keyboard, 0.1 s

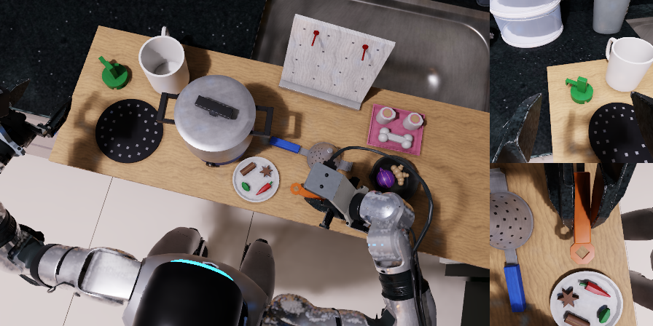R 125 787 139, -58 75 31, -41 6 -91, 15. L -332 654 287, 39 27 88, 92 -2 -40, 78. Camera 848, 0 97 25, 100 0 0

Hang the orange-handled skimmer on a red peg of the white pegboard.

R> a1 r12 w19 i6 e3 j1 x15
